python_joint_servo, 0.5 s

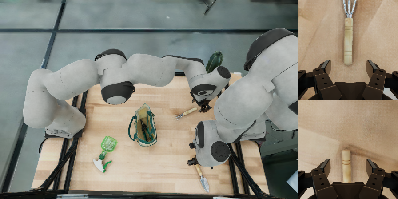R joints 25 17 3 -163 -69 178 120, -194 -236 45, 2 0 -100, 33 -95 0, 62. L joints 7 60 1 -64 -4 116 119, 117 -263 53, -6 12 -99, 89 46 0, 62. Camera -309 16 1024, 43 1 -90, 2 -100 0
right.servo_j([0.435, 0.297, 0.053, -2.838, -1.202, 3.112, 2.092])
right.gripper.move(0.062)
left.servo_j([0.126, 1.039, 0.013, -1.121, -0.062, 2.028, 2.083])
left.gripper.move(0.062)

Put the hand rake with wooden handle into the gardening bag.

right.servo_j([0.429, 0.310, 0.053, -2.829, -1.207, 3.116, 2.092])
left.servo_j([0.129, 1.064, 0.004, -1.093, -0.045, 2.022, 2.091])
